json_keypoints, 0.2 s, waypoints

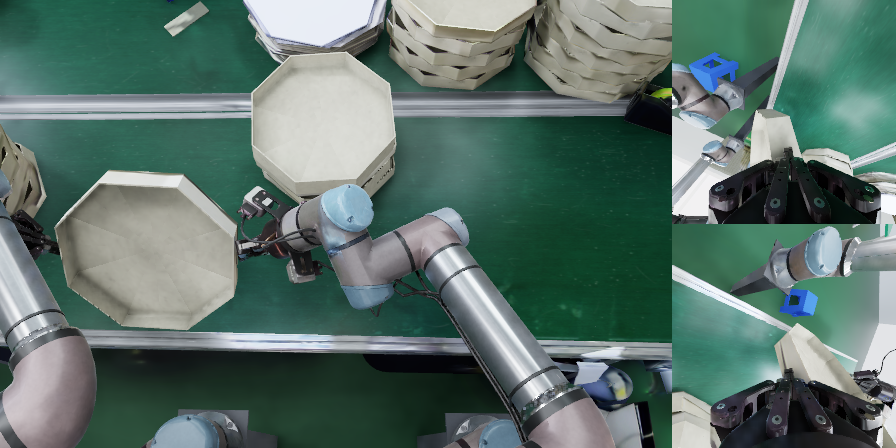R 349 201 323, 0 69 -73, -34 69 64, 0. L 359 569 321, 0 -68 -73, 92 29 -28, 0. Camera 2 -7 1334, 38 3 -93, 2 -100 -2
{"right": {"points": [348.3, 118.6, 410.1, 352.3, 194.0, 316.3, 345.4, 207.7, 329.1]}, "left": {"points": [358.7, 651.1, 408.6, 367.9, 572.1, 318.2, 349.5, 566.2, 323.8]}}

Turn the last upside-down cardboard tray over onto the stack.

{"right": {"points": [346.4, 119.3, 410.9, 344.8, 194.5, 316.8, 348.9, 208.9, 330.5]}, "left": {"points": [359.2, 649.3, 409.0, 364.7, 573.0, 315.9, 353.2, 560.8, 327.5]}}
